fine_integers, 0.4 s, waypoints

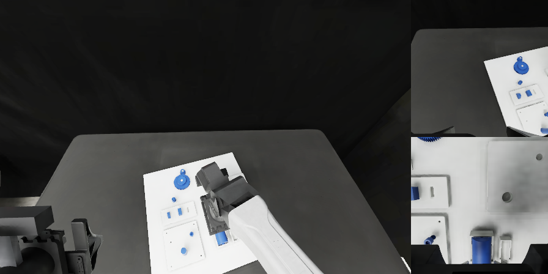R 379 -64 67, 15 6 -99, 23 -97 -2, 35. L 341 243 228, 76 -2 -65, -3 -100 0, 74. Camera 269 -7 642, 63 -4 -77, -6 -100 1
37853,-6423,6665,-30716,-3554,-2350,3489,34061,24331,22752,28461,-467,13061,7381

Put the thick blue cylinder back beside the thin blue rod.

37578,-6537,4231,-31049,-3223,-1621,3434,34089,24329,22764,28460,-471,13060,7374
